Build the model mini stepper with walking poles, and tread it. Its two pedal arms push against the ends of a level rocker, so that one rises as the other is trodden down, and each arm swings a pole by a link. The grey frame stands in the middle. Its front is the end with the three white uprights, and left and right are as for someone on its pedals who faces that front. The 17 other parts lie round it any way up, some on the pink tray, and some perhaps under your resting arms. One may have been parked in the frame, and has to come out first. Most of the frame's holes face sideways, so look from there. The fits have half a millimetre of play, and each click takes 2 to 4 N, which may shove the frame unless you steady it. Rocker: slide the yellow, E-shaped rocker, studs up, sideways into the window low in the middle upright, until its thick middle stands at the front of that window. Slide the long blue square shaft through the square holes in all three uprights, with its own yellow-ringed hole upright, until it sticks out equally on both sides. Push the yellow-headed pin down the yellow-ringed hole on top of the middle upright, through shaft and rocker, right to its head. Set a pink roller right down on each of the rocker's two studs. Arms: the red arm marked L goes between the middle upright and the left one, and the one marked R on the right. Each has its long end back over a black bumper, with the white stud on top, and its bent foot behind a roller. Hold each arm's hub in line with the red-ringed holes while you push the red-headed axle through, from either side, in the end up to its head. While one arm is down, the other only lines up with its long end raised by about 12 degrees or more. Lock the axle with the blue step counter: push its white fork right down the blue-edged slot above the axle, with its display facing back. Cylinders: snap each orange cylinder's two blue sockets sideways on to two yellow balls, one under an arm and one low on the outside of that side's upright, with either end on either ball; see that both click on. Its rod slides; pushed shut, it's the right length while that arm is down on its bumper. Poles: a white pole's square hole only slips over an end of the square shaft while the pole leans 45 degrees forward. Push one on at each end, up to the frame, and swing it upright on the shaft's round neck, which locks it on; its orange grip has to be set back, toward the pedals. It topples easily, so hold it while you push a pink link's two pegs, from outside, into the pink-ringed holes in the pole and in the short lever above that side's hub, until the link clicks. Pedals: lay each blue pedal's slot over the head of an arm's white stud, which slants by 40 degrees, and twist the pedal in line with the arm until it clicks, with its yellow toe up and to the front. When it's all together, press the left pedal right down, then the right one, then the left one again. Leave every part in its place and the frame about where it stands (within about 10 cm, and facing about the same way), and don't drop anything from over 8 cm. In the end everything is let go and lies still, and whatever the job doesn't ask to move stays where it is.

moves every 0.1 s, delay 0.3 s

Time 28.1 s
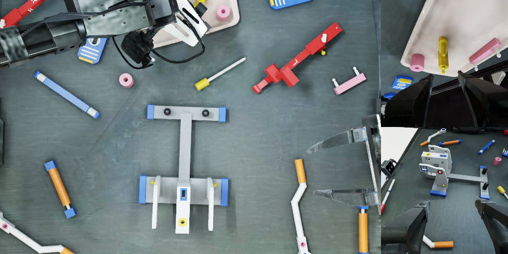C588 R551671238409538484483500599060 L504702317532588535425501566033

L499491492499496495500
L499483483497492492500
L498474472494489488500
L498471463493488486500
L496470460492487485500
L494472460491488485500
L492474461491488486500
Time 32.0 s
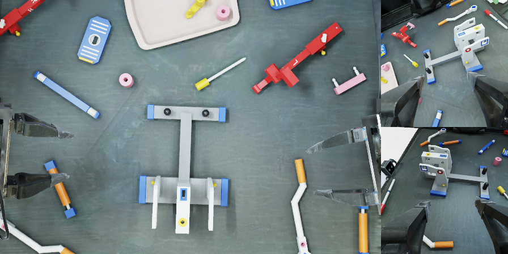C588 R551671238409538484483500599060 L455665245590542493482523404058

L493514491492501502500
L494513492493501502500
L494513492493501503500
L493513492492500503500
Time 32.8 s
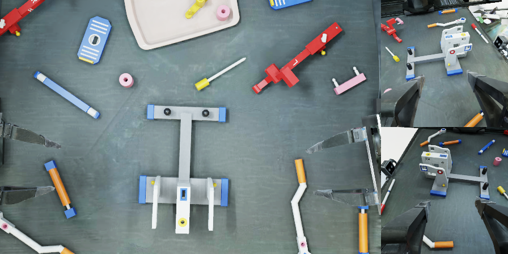C588 R551671238409538484483500599060 L449668240592537486485499401058

L500510497501501503500
L500510498
L500510498
L500509497501501502500
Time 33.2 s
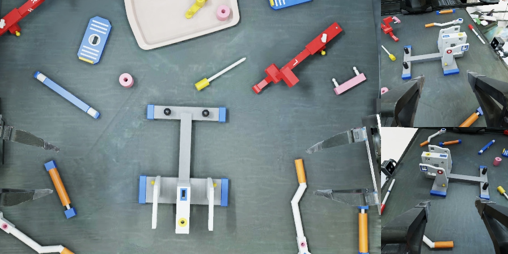C588 R551671238409538484483500599060 L449669239592537484484497401058

L500506498
L500504499
hold
hold
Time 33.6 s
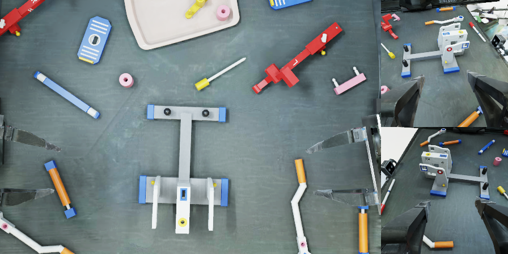C588 R551671238409538484483500599060 L449671239591538484484498401058

hold
hold
L514494500498499501500
L527490501496497502500
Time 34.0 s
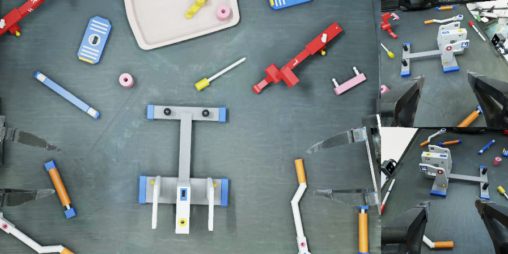C588 R551671238409538484483500599060 L449671239591538484484498401058

L529485502496496501500
L533484508495494500500
L537484511495493499500
L542483514495492498500
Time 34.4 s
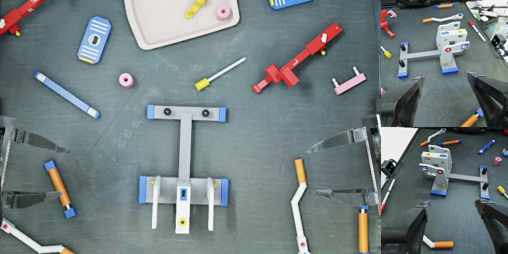C588 R551671238409538484483500599060 L453671238590541484485495401058

L531486512496494498500
L530488515497493498475
L533489519497492497475
L539490525497490497486
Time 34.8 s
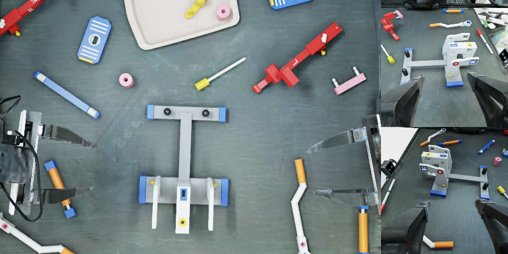C588 R551671238409538484483500599060 L465669241590542489492490401058

L528490519498493497500
L527492521498492497500
L529493525499491497500
L533495531499489497500
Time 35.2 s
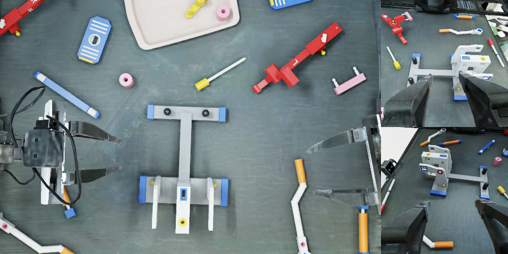C588 R551671238409538484483500599060 L475669246590542495501487401035

L524492524499491497500
L523493526498490496500
L524496530498489497500
L527498536499488497500
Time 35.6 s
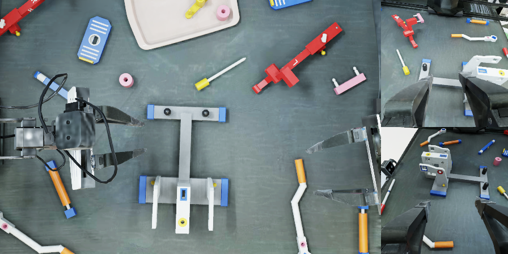C588 R551671238409538484483500599060 L484672254590543503510486401035

L520495528500491497500
L517497530500491497500
L518499533501490497500
L520501539501488497500
